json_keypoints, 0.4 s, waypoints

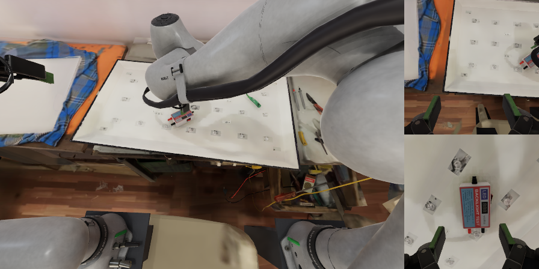R 483 124 121, -3 5 -100, -83 -56 -1, 80. L 347 413 411, 49 2 -87, 2 -100 -2, 91. Camera 69 -1 706, 44 4 -90, 4 -100 -2
{"right": {"points": [485.8, 118.9, 240.5, 524.1, 152.6, 120.9, 441.6, 96.3, 120.3]}, "left": {"points": [288.5, 410.1, 515.6, 348.6, 357.7, 410.2, 346.3, 468.5, 412.0]}}

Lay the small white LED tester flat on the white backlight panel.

{"right": {"points": [479.6, 117.0, 246.2, 514.3, 152.8, 126.1, 431.4, 96.4, 127.1]}}
